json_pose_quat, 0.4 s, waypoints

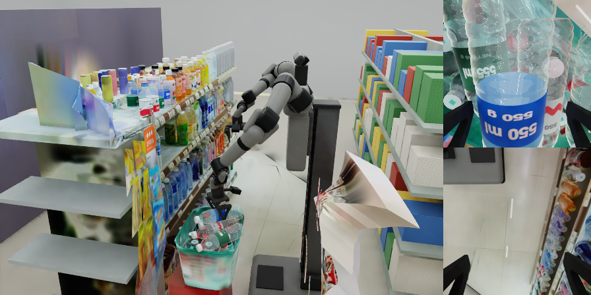R 294 -179 82, -3 1 -100, 100 0 -3, 89. L 323 327 -98, -7 -3 -100, -57 82 1, 89. Camera 97 1851 779, 13 -93 -34, -99 -14 0
{"right": {"position": [0.294, -0.179, 0.082], "rotation": [0.015, -0.708, -0.706, 0.009], "gripper": 0.089}, "left": {"position": [0.323, 0.327, -0.098], "rotation": [0.036, 0.296, -0.954, 0.006], "gripper": 0.089}}

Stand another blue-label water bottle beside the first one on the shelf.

{"left": {"position": [0.326, 0.325, -0.111], "rotation": [0.031, 0.296, -0.955, 0.006], "gripper": 0.090}}
